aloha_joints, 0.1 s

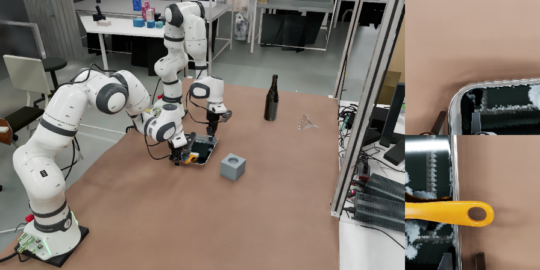R joints 60 36 9 -113 -5 159 71, 215 82 17, -1 16 -99, 1 -99 -16, 26. L joints -12 8 -22 -162 -42 173 9, 314 339 25, 1 -17 -98, -2 -98 17, 26. Camera 773 -1108 1018, -28 79 -54, 94 34 0
[-0.215, 0.137, -0.384, -2.823, -0.737, 3.022, 0.162, 0.29, 1.050, 0.633, 0.149, -1.975, -0.087, 2.769, 1.247, 0.30]

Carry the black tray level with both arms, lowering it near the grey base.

[-0.206, 0.138, -0.388, -2.827, -0.764, 3.016, 0.181, 0.32, 1.059, 0.624, 0.144, -1.978, -0.093, 2.773, 1.251, 0.32]
